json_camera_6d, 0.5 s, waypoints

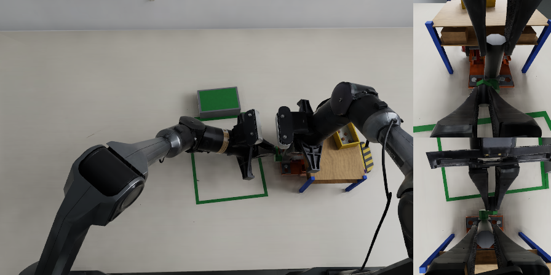R 196 22 807, -29 40 87, -2 -91 41, 22. L 153 31 858, 86 17 47, 4 91 -40, 13. Camera 850, 0 -41 -91
{"right": {"position": [0.196, 0.022, 0.807], "rotation": [-0.958, -0.103, -0.267, -0.016, -0.912, 0.409], "gripper": 0.022}, "left": {"position": [0.153, 0.031, 0.858], "rotation": [0.501, -0.369, -0.783, 0.041, 0.914, -0.405], "gripper": 0.013}}

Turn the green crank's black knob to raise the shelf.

{"right": {"position": [0.196, 0.016, 0.807], "rotation": [-0.958, -0.106, -0.266, -0.008, -0.919, 0.393], "gripper": 0.000}, "left": {"position": [0.156, 0.049, 0.845], "rotation": [0.497, -0.365, -0.787, 0.015, 0.911, -0.413], "gripper": 0.000}}
